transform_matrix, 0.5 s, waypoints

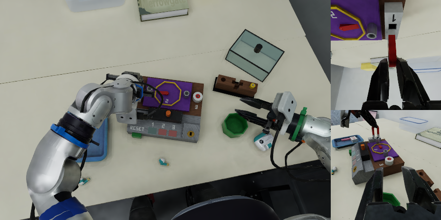R 273 -190 125, 64 73 -26, 75 -66 1, 23. L 410 43 116, 59 -24 -77, 38 92 0, 9. Camera 104 41 686, 34 -8 -94, -23 -97 0
right matrix: 0.166 0.754 0.635 0.273 0.198 -0.656 0.728 -0.190 0.966 0.005 -0.259 0.125; gripper: 0.023
left matrix: -0.710 0.381 0.593 0.410 0.292 0.925 -0.244 0.043 -0.641 0.000 -0.767 0.116; gripper: 0.009

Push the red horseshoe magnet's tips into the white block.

right matrix: 0.166 0.755 0.635 0.273 0.198 -0.656 0.728 -0.190 0.966 0.005 -0.259 0.125; gripper: 0.024
left matrix: -0.717 0.379 0.585 0.409 0.295 0.925 -0.238 0.045 -0.632 0.002 -0.775 0.100; gripper: 0.000
